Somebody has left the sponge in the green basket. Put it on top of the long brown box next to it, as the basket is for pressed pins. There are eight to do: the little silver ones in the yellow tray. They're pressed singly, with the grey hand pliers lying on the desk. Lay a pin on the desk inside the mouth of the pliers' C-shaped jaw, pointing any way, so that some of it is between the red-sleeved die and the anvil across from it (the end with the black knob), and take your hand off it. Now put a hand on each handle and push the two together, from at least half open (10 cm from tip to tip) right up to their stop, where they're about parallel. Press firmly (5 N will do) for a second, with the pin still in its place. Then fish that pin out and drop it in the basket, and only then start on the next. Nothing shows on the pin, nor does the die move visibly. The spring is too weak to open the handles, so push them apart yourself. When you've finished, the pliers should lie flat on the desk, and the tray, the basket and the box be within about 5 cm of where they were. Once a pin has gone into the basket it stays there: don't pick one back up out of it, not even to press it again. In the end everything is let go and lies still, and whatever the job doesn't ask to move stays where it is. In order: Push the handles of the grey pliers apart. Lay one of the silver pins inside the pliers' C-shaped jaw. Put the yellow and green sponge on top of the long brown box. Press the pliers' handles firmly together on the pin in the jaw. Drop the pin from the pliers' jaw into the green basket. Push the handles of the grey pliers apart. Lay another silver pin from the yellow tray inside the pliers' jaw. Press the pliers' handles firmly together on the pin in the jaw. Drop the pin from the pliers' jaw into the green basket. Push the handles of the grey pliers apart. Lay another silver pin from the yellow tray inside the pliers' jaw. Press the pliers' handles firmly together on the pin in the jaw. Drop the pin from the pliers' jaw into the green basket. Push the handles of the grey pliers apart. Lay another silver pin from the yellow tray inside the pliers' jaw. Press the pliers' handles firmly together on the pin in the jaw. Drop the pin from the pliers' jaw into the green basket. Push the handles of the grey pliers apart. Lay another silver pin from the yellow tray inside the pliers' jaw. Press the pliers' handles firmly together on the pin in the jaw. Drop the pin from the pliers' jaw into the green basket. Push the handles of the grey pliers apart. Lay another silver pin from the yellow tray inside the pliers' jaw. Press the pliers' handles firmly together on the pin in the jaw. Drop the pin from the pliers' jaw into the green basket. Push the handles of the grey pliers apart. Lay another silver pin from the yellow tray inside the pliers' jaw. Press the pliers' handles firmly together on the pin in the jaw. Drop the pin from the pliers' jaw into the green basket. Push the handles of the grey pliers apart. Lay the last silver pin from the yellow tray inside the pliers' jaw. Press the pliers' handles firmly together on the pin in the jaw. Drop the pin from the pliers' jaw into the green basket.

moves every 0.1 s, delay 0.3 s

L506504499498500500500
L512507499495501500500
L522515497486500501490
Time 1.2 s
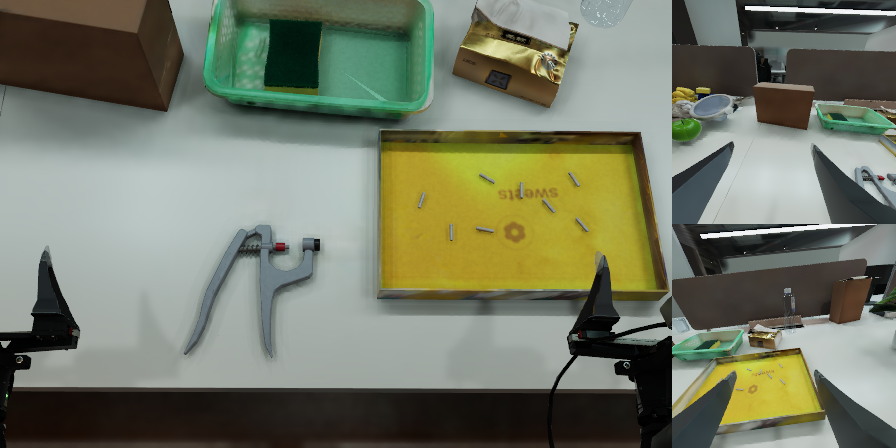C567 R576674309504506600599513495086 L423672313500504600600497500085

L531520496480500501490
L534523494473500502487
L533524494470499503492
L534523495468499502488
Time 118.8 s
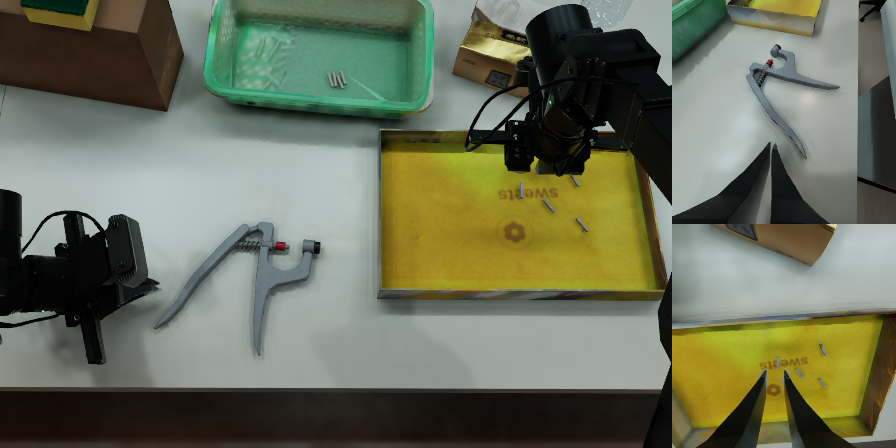C567 R559703347499599510599502489018 L453709313571568518524500403000

L502499498
hold
hold
hold
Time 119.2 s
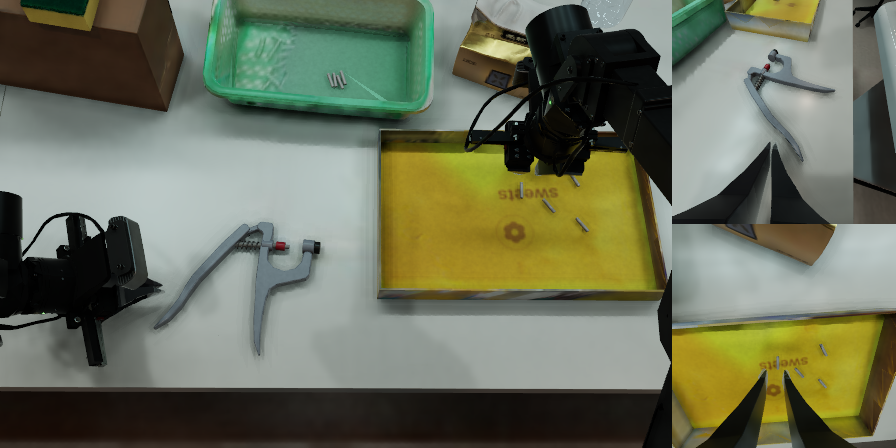C567 R559703347499599510599502489018 L454708312573566517523499403000

R500509501500500499494
R501518503500501499494
R501523503
R500523504
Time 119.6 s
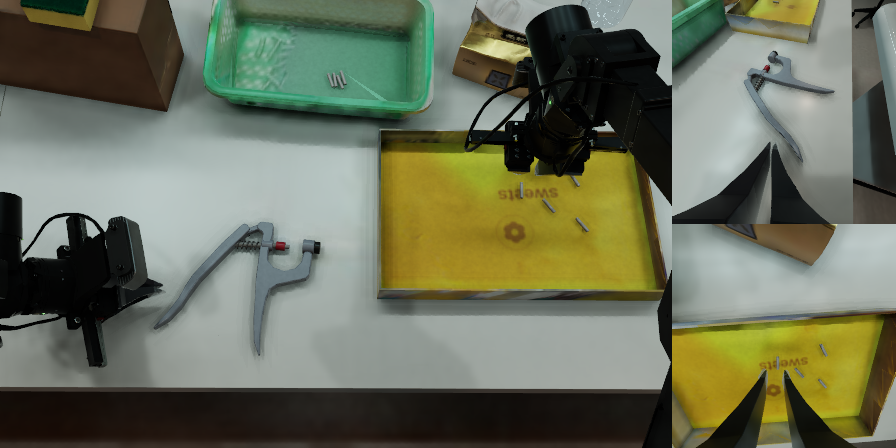C567 R559703347499600510599502489017 L454708312573566517523500403000

R500513504
R500504504
R500500503501500501488
R500500503501500501488
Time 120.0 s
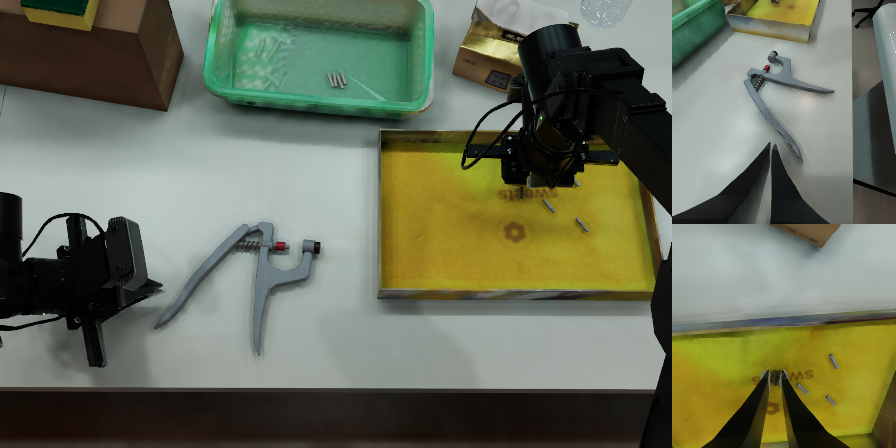C567 R559711347500600509599501489013 L454708312573566517523500403000

R501501503
R501501502
R501501502
R500500502
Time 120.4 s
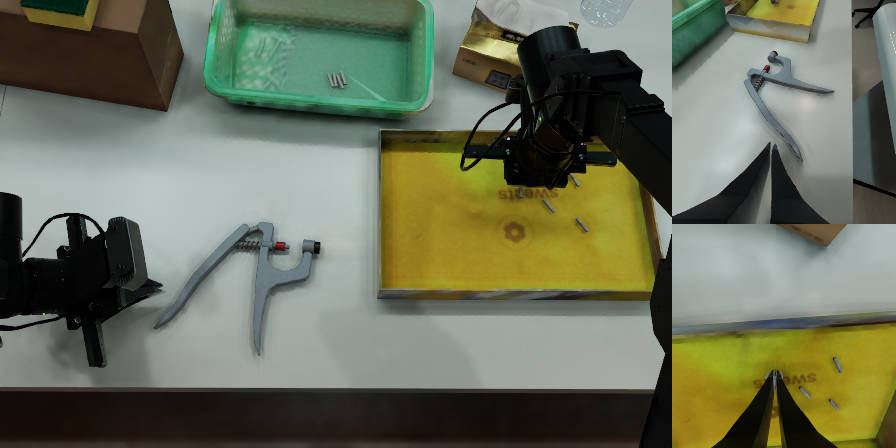C567 R559712347499600509599502489003 L454708312573566517523500403000

R500500502
R501500502
R501492502
R500484501
R493467497500499500499
R485453493499497500499
R461461487499496501499
R442478480499496501499
R430494474497496502499
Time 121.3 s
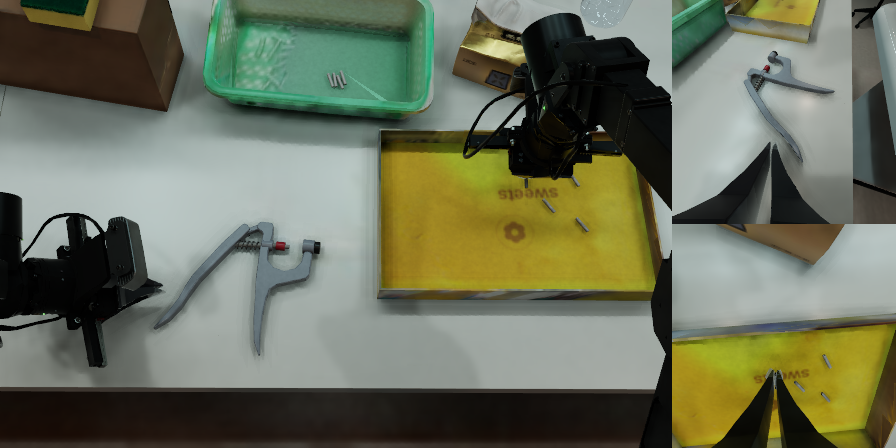C567 R559705349500599510599501490003 L454708312573566517523500403000

R429497476498497502499
R432499479499498501499
R432501478498498501499
R432500478498498501499
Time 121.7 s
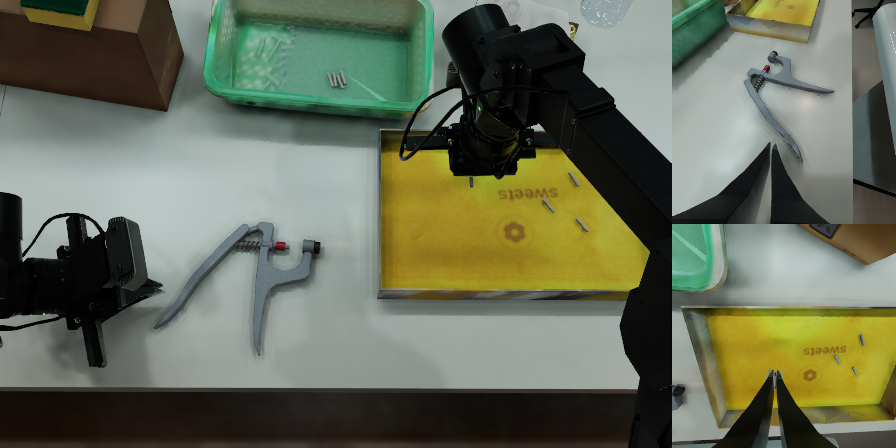C567 R537698343499599511600501497003 L454708312573566517523500403000

R433500478498498501499
R437503478
R441506478498499499499
R461510483
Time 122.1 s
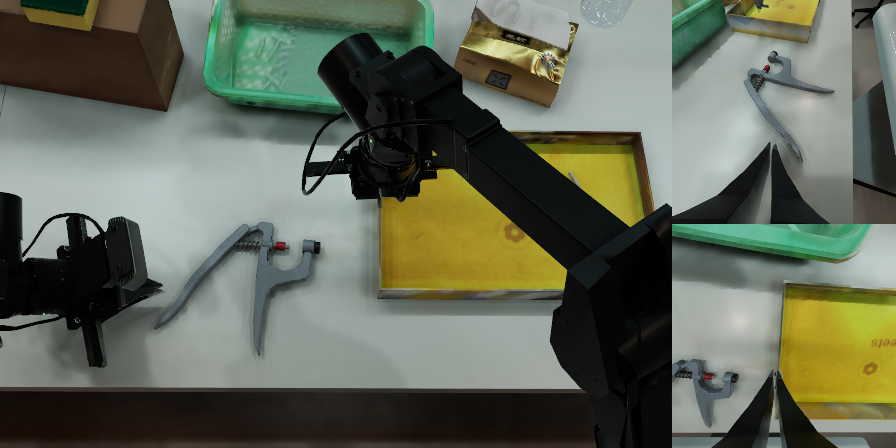C567 R511699338497599511600502503003 L454708312573566517523500403000

R479512488
R494505494
R499499498
R500495498
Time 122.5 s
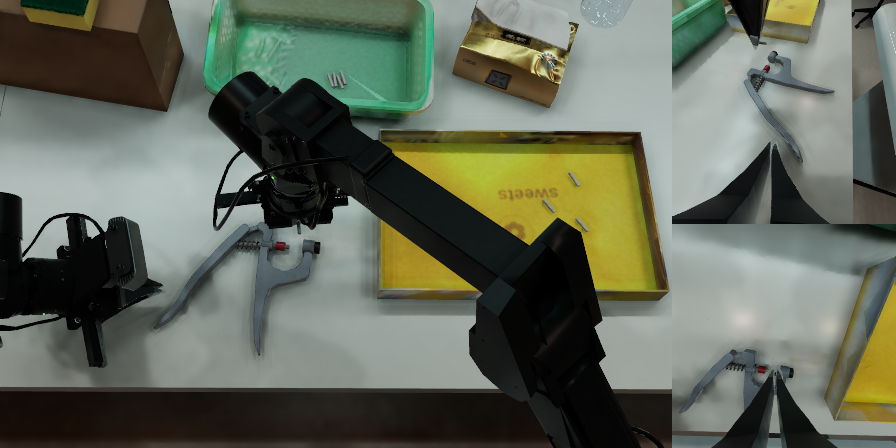C567 R491704331497599510600502506003 L454708312573566517523500403000

R500496497
R500496497
R500496496
R501497496
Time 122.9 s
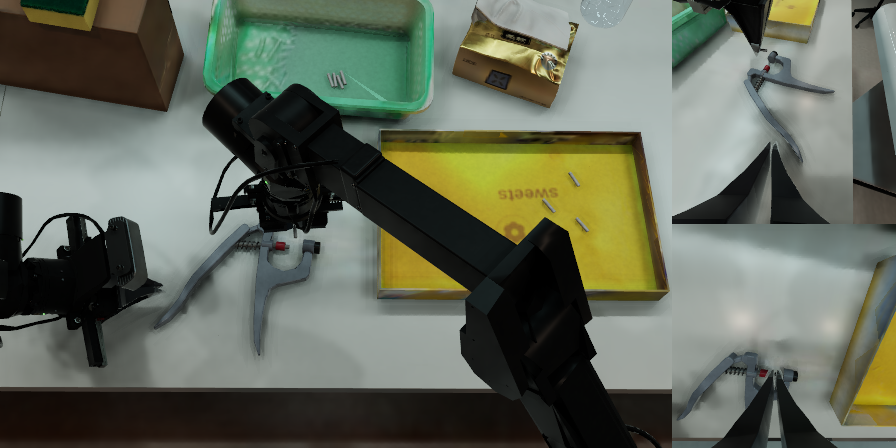C567 R490705332498599510600501505003 L454708312573566517523500403000

R500498497
R500498497
R499498498
R499498499
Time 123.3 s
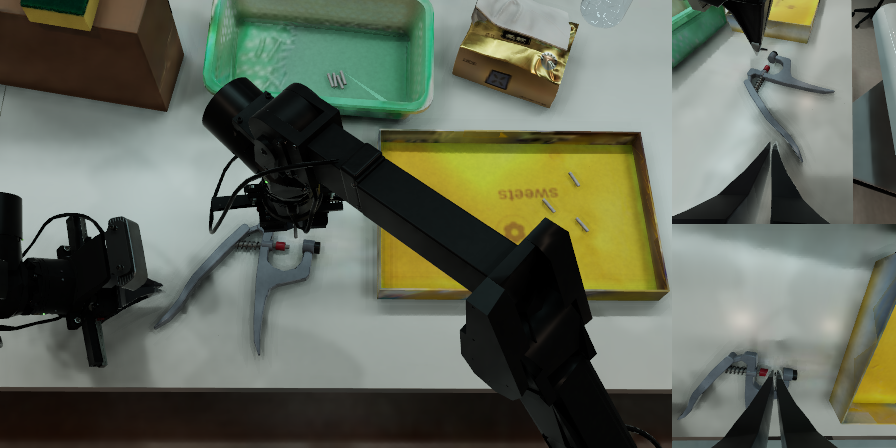C567 R490705331499600510600501504003 L454708312573566517523500403000

hold
hold
hold
hold
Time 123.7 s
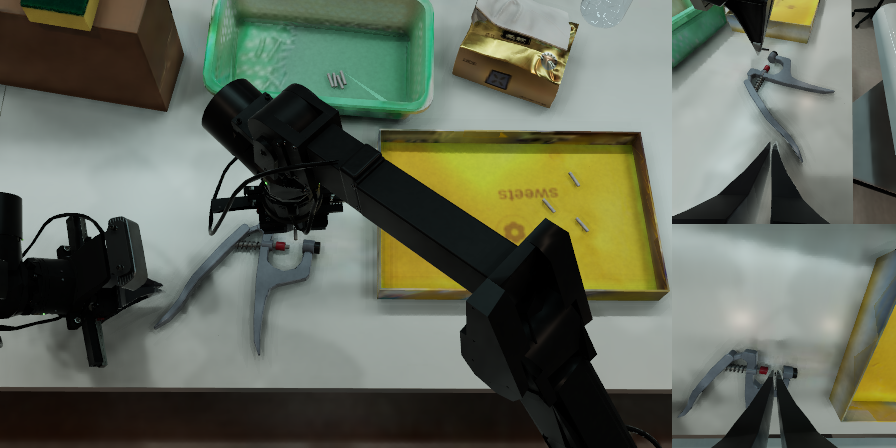C567 R490705331498600509600501504003 L454708312573566517523500403000

hold
R499508501
R499517502500499501499
R499523502
R499523502
R499514503
R500508502
R500505502500499500514
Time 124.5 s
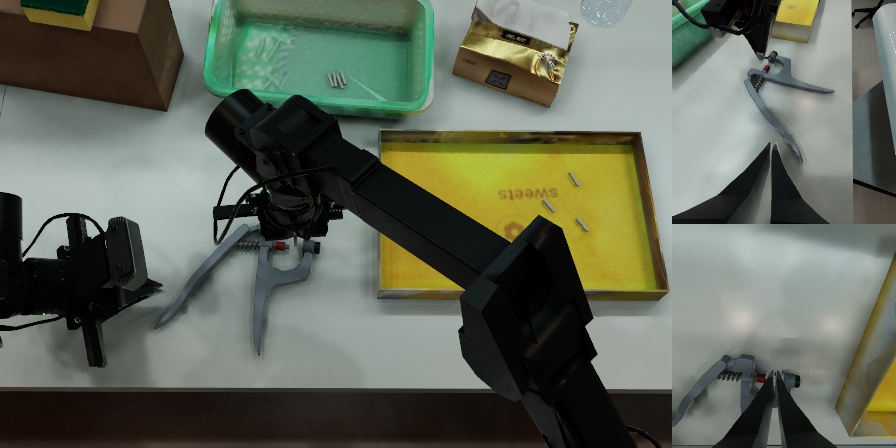C567 R490710330498600509600502504003 L454708312573566517523500403000

R501505501500499499507
R501504501
R501504501
R501504501
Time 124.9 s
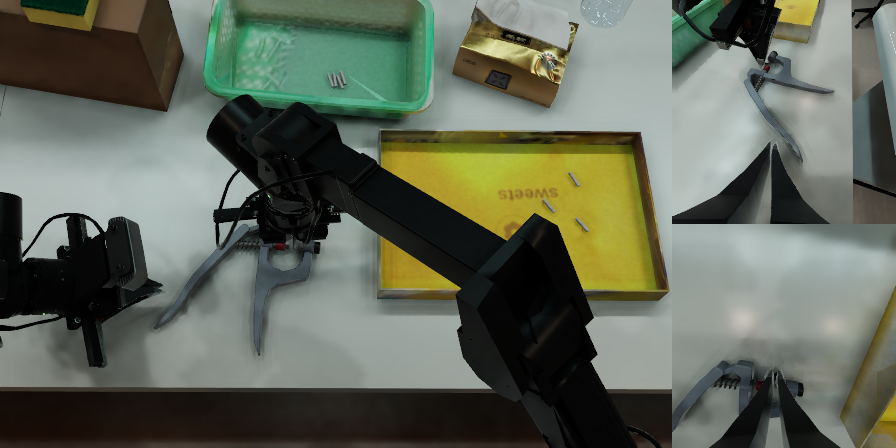C567 R490711331497600509600503504008 L454708312573566517523500403000

R501503501
R501502501
R501495501
R500488502
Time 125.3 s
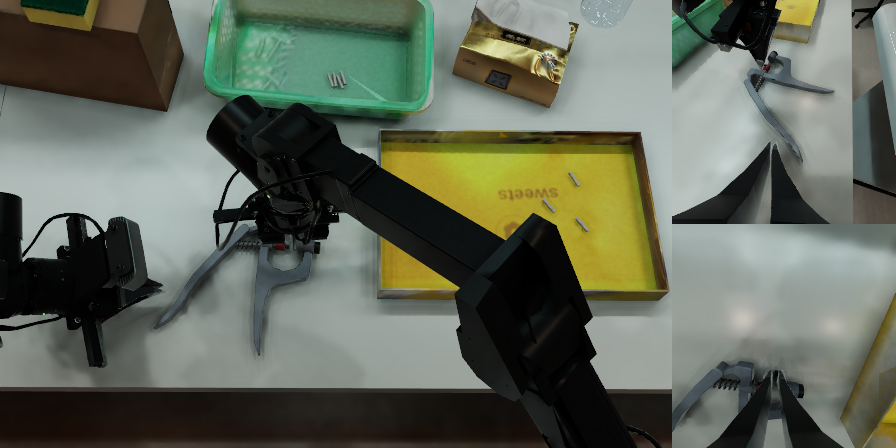C567 R490712331497600509600502505008 L454708312573566517523500403000

R501480502
R502477501
R501481490503492503505
R499485482508484507505
